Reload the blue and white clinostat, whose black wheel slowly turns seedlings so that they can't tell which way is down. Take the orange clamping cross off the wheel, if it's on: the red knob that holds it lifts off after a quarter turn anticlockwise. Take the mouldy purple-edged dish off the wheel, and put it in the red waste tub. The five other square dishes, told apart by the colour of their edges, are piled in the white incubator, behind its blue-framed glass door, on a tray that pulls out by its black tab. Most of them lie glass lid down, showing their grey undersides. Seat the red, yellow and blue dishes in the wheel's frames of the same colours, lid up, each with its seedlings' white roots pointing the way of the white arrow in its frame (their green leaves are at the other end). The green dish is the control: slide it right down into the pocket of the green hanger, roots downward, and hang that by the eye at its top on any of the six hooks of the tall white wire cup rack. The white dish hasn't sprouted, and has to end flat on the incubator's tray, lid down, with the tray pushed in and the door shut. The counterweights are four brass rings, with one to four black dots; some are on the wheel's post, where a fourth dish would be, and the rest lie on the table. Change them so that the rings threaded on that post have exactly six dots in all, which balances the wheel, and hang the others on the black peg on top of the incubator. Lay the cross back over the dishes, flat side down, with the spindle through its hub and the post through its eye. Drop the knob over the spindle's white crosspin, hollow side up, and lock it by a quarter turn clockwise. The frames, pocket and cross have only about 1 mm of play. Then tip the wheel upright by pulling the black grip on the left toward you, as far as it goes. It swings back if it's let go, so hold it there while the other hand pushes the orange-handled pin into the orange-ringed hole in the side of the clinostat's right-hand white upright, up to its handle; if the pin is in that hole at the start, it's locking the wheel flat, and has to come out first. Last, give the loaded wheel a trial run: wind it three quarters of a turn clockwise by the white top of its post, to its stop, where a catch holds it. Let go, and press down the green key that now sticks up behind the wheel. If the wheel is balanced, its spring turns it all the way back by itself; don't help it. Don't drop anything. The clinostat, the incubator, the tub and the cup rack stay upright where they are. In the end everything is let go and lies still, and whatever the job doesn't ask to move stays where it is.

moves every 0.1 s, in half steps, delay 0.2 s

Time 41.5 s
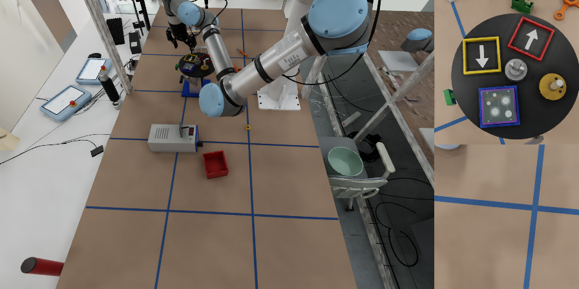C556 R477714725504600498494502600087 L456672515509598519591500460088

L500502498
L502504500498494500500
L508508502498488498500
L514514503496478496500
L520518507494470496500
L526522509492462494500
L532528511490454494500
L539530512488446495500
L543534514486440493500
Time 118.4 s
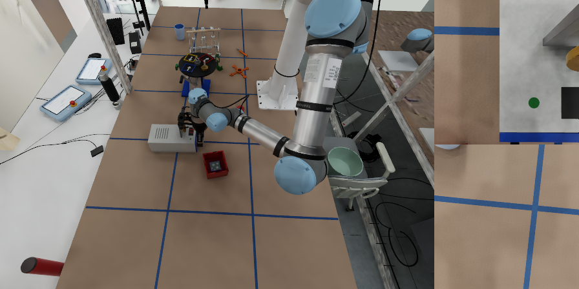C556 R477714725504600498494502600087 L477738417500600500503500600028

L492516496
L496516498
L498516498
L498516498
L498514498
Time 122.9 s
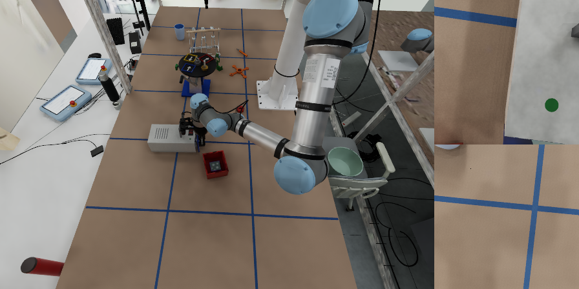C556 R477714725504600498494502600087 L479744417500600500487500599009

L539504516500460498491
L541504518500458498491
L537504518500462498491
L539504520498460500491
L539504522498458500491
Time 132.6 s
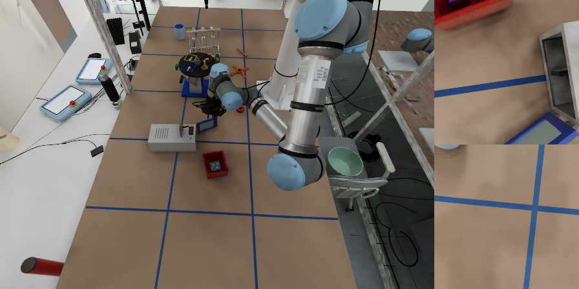C556 R477714725504600498494502600087 L491724445489599507403488519030

L498504498498502502500
L494512494496510506500
L488526489493522512500
L483542481487538521500
L477556475481554527500
L471566469475568535500
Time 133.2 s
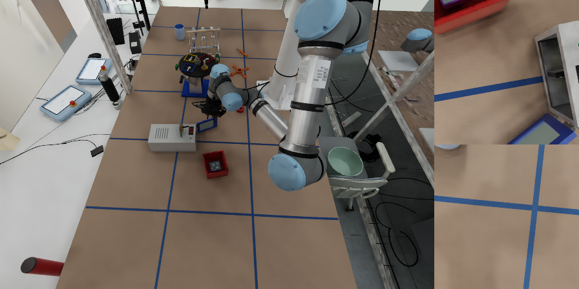C556 R477714725504600498494502600087 L489726444486599506404485525030

L469574465470580539500
L466574461464588546500
L468572461458594548500
L470566459454596550500
L474558459450596550500
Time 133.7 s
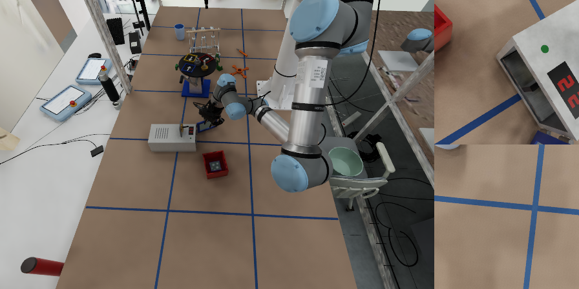C556 R477714725504600498494502600087 L485736439467595501426474562030

L480546461448594550500
L484536461448588548500
L490524464448580546500
L495516466452570542500
L499508470458558538500
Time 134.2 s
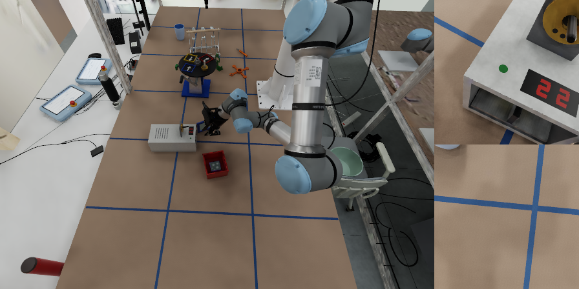C556 R477714725504600498494502600087 L481743433444583500472481594030

L501504474463546532500
L503502482473534523500
L503502488483522515500
L504502494490512508500
L502502498494506504500
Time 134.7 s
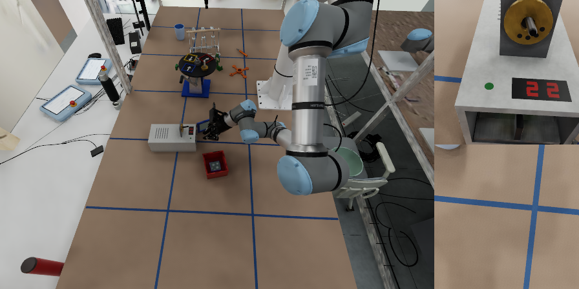C556 R477714725504600498494502600087 L480744429431572501499498600030

hold
hold
hold
hold
hold
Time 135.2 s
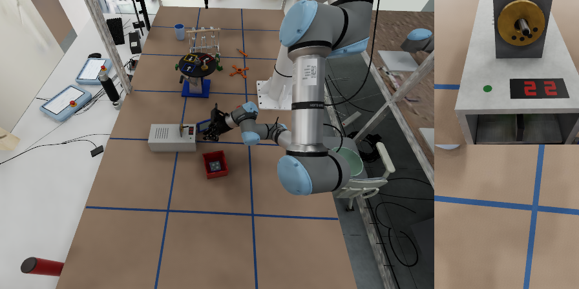C556 R477714725504600498494502600087 L481744429429571501502500600030

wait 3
L488502503
L478506503
L474508503
L466508503500498500500
L462510506
L464510506
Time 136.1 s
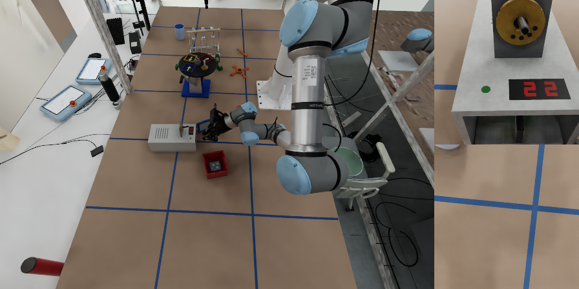C556 R477714725504600498494502600087 L479745429429571501502500600030

L464510504
L464510504500498500500
L466508503
L470508503
L474508503
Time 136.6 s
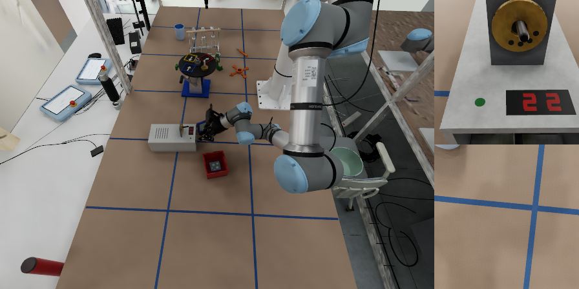C556 R477714725504600498494502600087 L473747430430571500501500600030

L478510501
L480512501
L482512499
L482512499
L484510499
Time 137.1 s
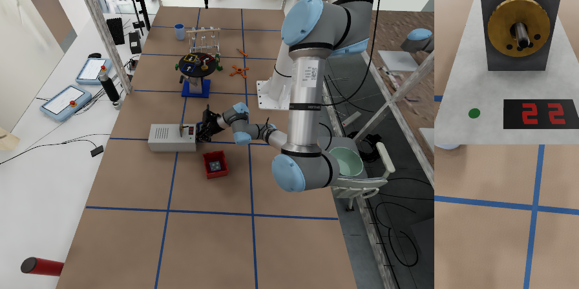C556 R477714725504600498494502600087 L470749431430571500501500600030

L486508499
L488508499
L490506498
L490506498
L490506498
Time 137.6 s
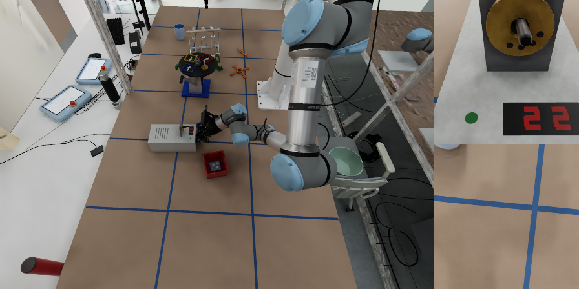C556 R477714725504600498494502600087 L468751431430571500501500600030

L490504498
L492504500
L492504500
L492504500
L492504498
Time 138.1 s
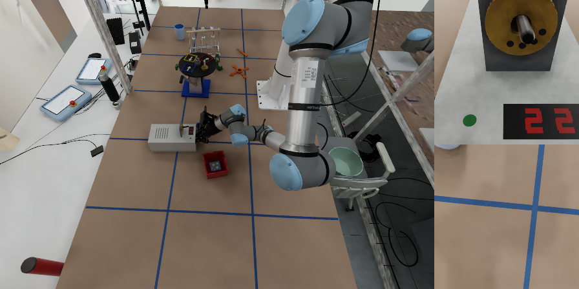C556 R477714725504600498494502600087 L467752431430571500501500600030

L492504498
L492504498
L492504498
L492504498
L492504498
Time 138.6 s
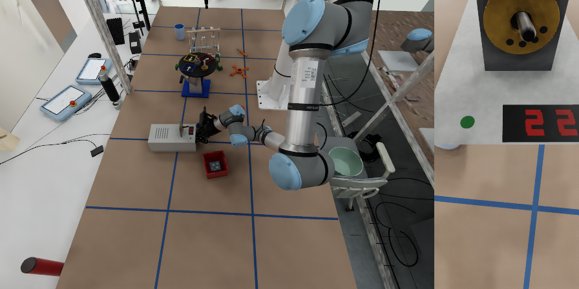C556 R477714725504600498494502600087 L466753431430571500501500600030

L494502498
L494500498
L496498498500498500470
L496498500500498500470
L498498500500498500470
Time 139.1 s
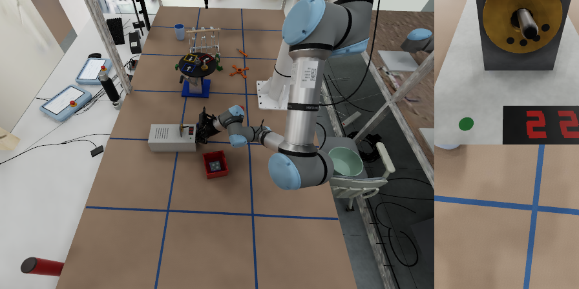C556 R477714725504600498494502600087 L466753431430571500501500600030

hold
L498498500500500502485
L498498500500500502491
L498498500502500502491
L498498500502500502491
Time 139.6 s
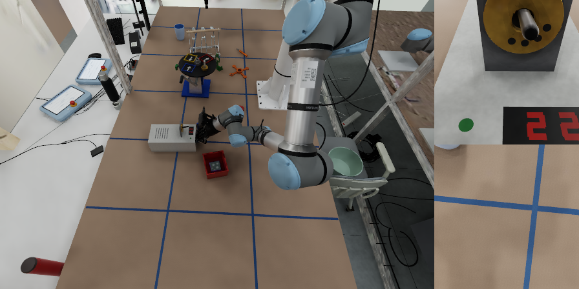C556 R477714725504600498494502600087 L466753430430571499500501600009

hold
hold
hold
hold
hold
hold
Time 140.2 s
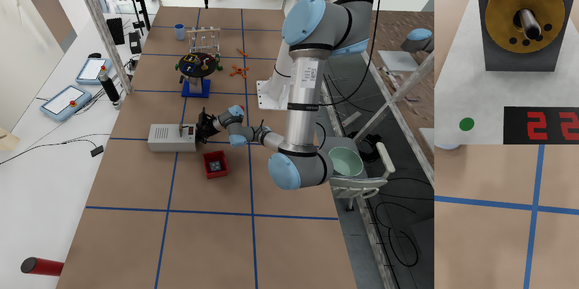C556 R477714725504600498494502600087 L465753431429571500500500600009

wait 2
L512500499
L524500499
L536500500
L546498502
L550498502
L552500502
L544500502
L544500502
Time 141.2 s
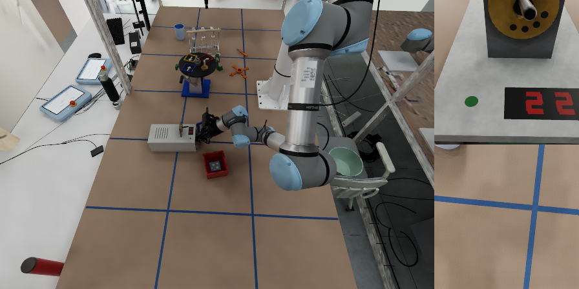C556 R477714725504600498494502600087 L471753430429570500499500600009

L546500502
L548500502
L550500502
L550500502
L552500502
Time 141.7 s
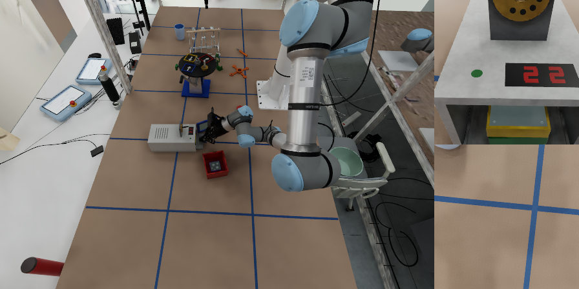C556 R477714725504600498494502600087 L478753430429570500499500600009

L546500502
L546500502
L546500502
L548500502
L550500502
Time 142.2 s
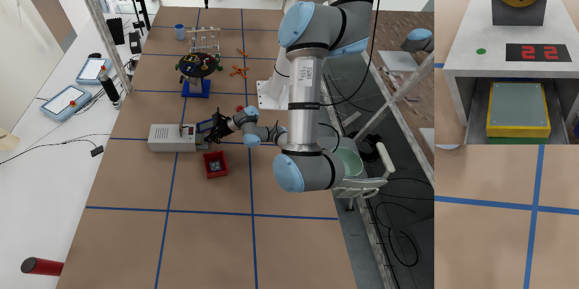C556 R477714725504600498494502600087 L484753430429570500499500600009

L552500502
L552500500
L546500500
L546500500
L546500500
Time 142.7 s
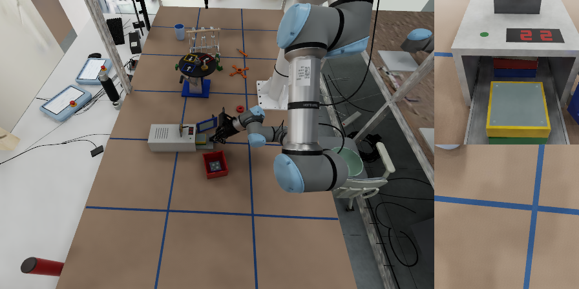C556 R477714725504600498494502600087 L492753430429570500499500600009

L548500500
L550500500
L552500500
L552500500
L546500500
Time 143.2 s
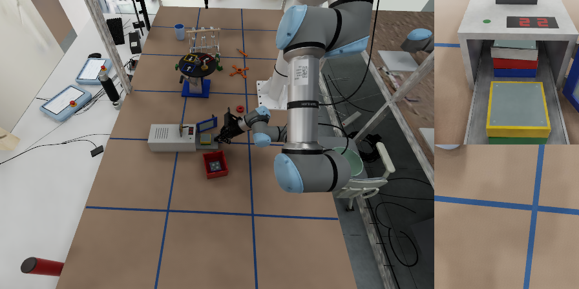C556 R477714725504600498494502600087 L498753430429570500499499600009

L546500500
L546500500
L548500500
L550500500
L550500500
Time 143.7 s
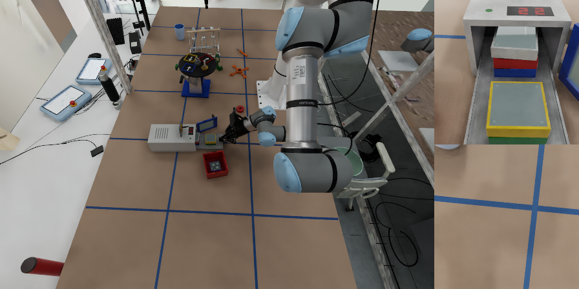C556 R477714725504600498494502600087 L505753430429570500499499600009

L548500500
L546500500
L540500500
L538500500
L530500501
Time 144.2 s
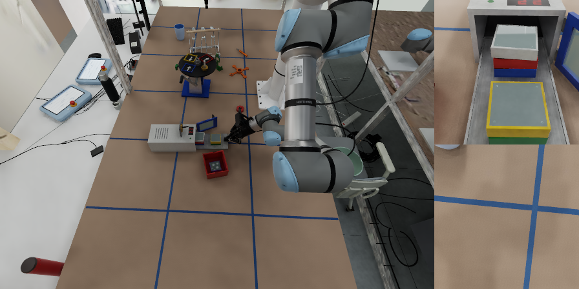C556 R477714725504600498494502600087 L512753430429570500499499600009

L522500501
L516500501
L514500499
L510500500
L508500500
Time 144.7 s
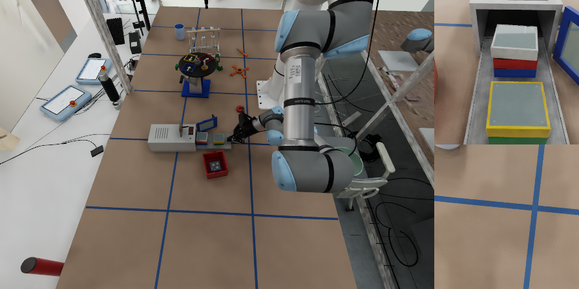C556 R477714725504600498494502600087 L515753430429570500499499600009

L506500500
L504500500
L504500500498502498521
L502502500498502498521
L502502500498500498521
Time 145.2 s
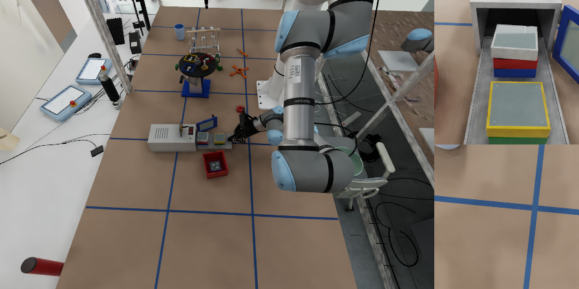C556 R477714725504600498494502600087 L516753430429570500500499600009

L500502500500500500521
L500502498500500500510
hold
hold
hold
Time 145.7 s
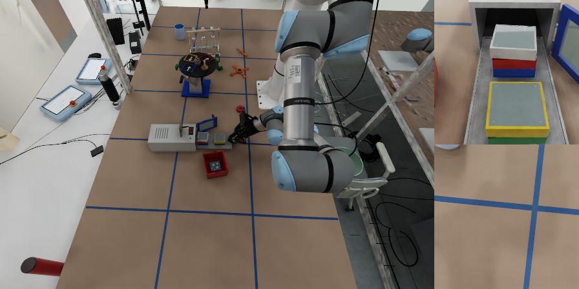C556 R477714725504600498494502600087 L516753431429571500500500600030

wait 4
L508492500
L518484499
L522480501
L528474501
L530470503
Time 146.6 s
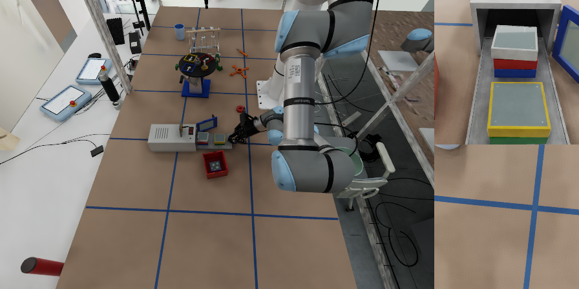C556 R477714725504600498494502600087 L517752430429570500500500600030

L528472501
L522478501
L514486501
L510492502
L506496502
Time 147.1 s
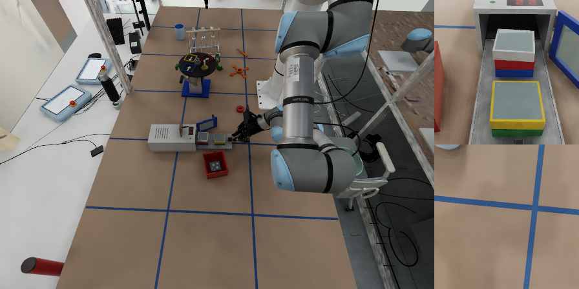C556 R477714725504600498494502600087 L521748430429570500500500600030

L504498502
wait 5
L498498500500498496500
L494496498501494484500
L492490500503490472500
L492480506506486458500
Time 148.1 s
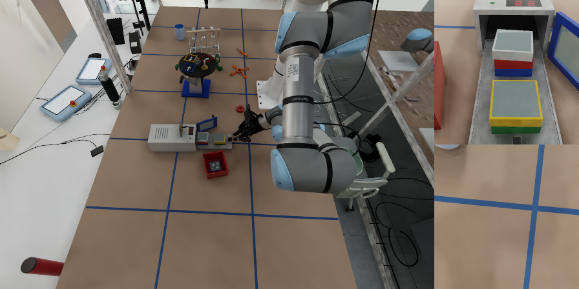C556 R477714725504600498494502600087 L522748431430571500500500600030

L497468514510486450500
L501460522514488449500
L505462524514492457500
L505470520511496472500
L503480514507498484500
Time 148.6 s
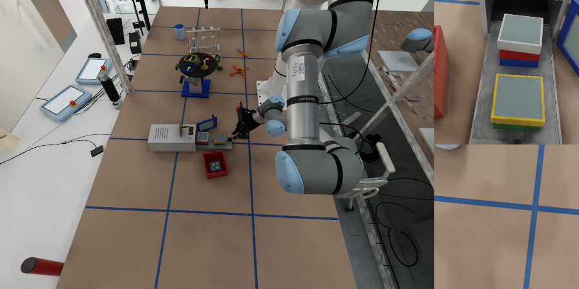C556 R477714725504600498494502600087 L521744431448585499493497600030

L500488510504498492500
L498494506
L498496504
hold
hold
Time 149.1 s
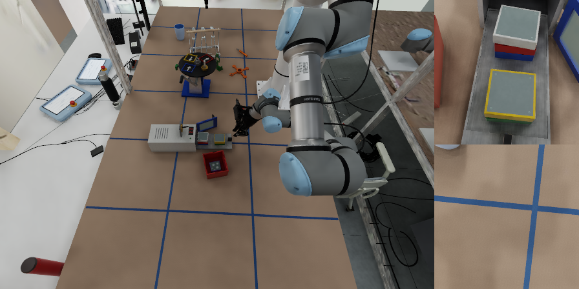C556 R477714725504600498494502600087 L522742433454589501491495599030

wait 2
L498502498500502498500
L496506494496502492500
L490512488493504484500
L483518483489506476500
L477520477487506469500
